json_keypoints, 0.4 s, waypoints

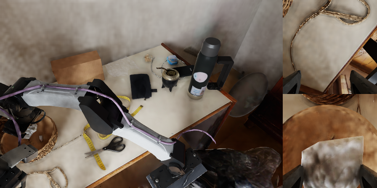R 404 200 123, 29 33 -90, 74 -67 -1, 66. L 209 252 130, 2 0 -100, -88 -48 -2, 60. Camera -137 16 712, 57 -36 -74, -52 -85 1
{"right": {"points": [369.5, 161.2, 231.0, 372.1, 229.5, 123.3, 435.8, 171.2, 122.5]}, "left": {"points": [207.3, 252.0, 249.8, 174.0, 233.1, 129.2, 244.3, 271.6, 130.5]}}

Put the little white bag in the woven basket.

{"right": {"points": [373.9, 168.8, 188.0, 377.1, 232.5, 78.6, 436.4, 177.3, 78.2]}, "left": {"points": [200.6, 253.3, 246.0, 164.3, 234.7, 126.2, 235.4, 272.3, 125.8]}}
